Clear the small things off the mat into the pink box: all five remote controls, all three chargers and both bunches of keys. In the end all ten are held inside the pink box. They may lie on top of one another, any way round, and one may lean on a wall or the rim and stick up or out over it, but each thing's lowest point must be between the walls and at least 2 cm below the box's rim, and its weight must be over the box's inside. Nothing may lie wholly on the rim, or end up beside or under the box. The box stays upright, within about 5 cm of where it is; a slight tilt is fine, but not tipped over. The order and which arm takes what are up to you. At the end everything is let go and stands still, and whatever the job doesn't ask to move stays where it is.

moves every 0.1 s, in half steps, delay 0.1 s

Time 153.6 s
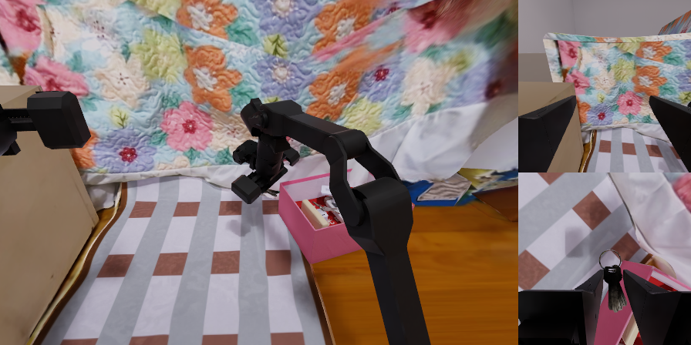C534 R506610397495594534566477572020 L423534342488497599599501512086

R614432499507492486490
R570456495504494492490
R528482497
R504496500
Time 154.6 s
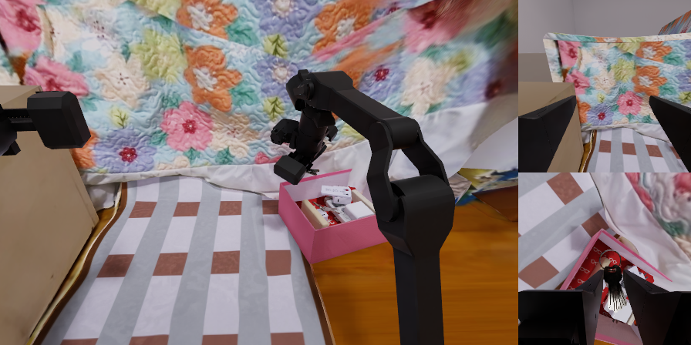C534 R526598397499593537559471575020 L423534342488497599599501512086

R609580391437496475490
R593562398445496481490
R542522450474498493490
R507502488
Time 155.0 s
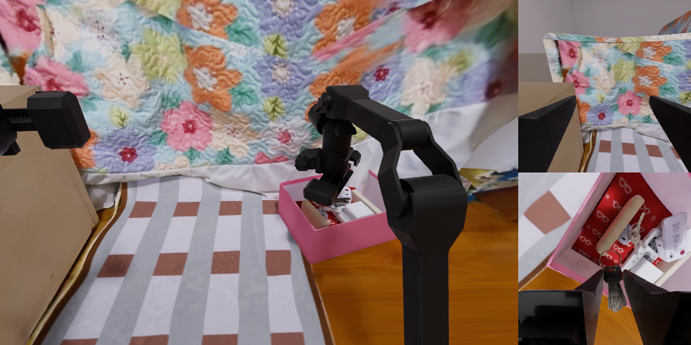C534 R543609379510599503555492583020 L423534342488497599599501512086

hold
hold
hold
R525518517500500490490
R578554542501502474490
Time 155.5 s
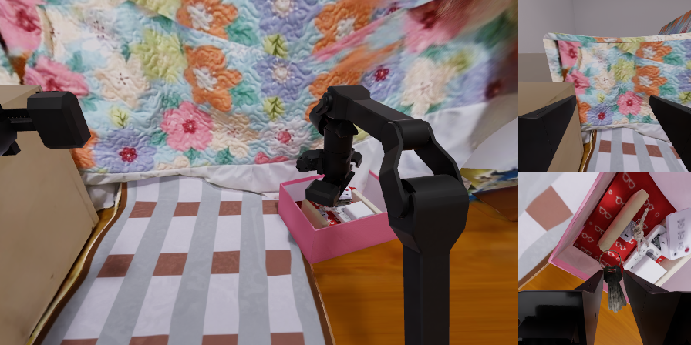C534 R543609379510599502555492583020 L423534342488497599599501512086

R594564546499504472490
R557538525499502484490
R512508507
R496500502
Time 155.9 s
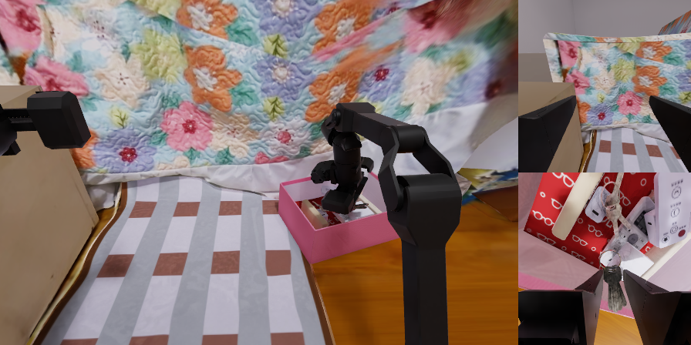C534 R557618385524597502554485583020 L423534342488497599599501512086

hold
hold
hold
R500508500
R500518502
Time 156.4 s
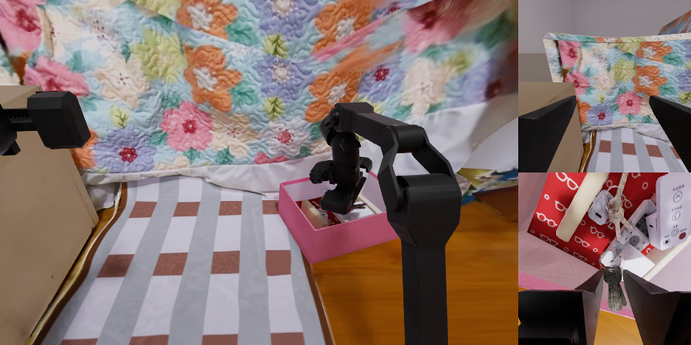C534 R556618385524597502554485583020 L423534342488497599599501512086

R500520500
R500514500
R500514500
R500512500500500500521
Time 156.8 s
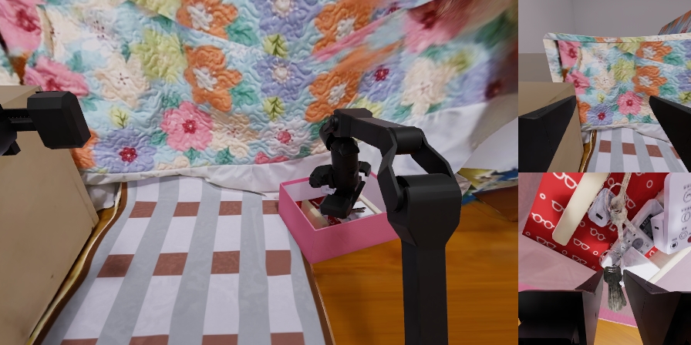C534 R556621385524597503554485583020 L423534342488497599599501512086

R500506500500500500521
R500496498500500500519
R500488498
R500478498
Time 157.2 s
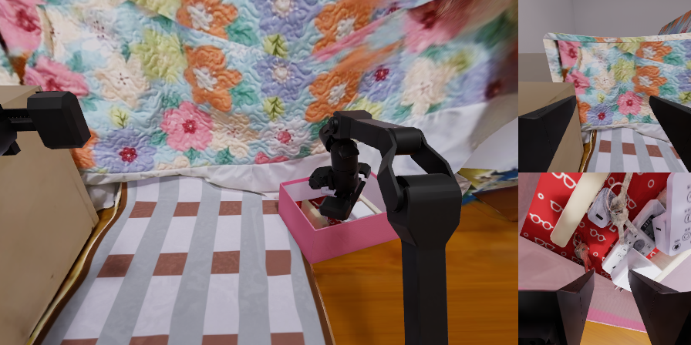C534 R556622385524597503554485583039 L423534342488497599599501512086

R500472500
R500472498
R500470498
R500484498
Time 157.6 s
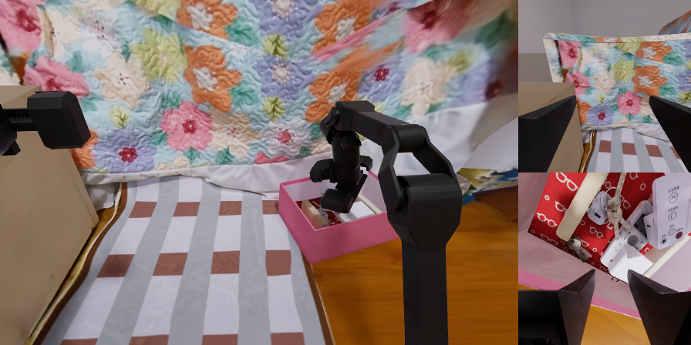C534 R556616385524597503554484583038 L423534342488497599599501512086

R500494500
hold
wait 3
R501482488502500500500
R500436460508500500500
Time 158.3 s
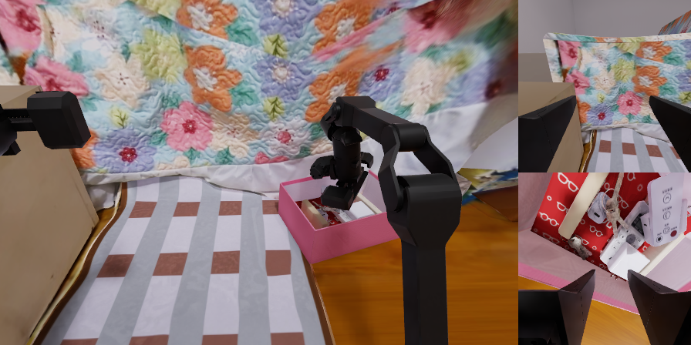C534 R556614385524597503554484583038 L423534342488497599599501512086

R499406436514500499500
R501418440514500499500
R501464470506500500500
R500494492
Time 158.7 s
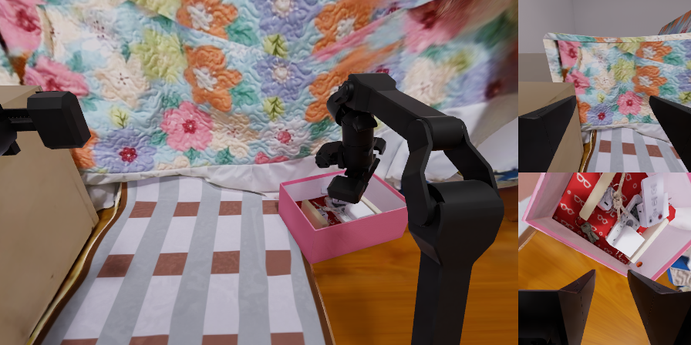C534 R556599376524596511554477581038 L423534342488497599599501512086

hold
hold
hold
hold
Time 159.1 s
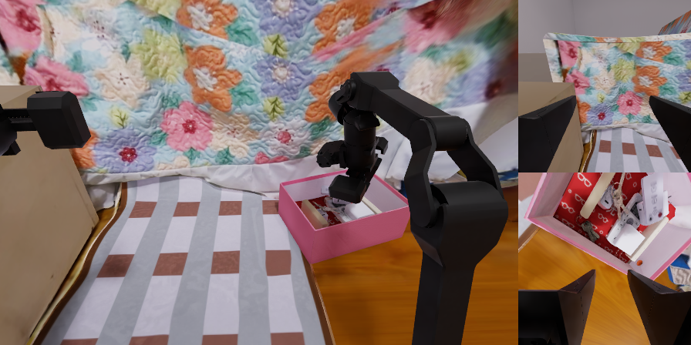C534 R556599375524596511554478581038 L423534342488497599599501512086

hold
hold
hold
hold
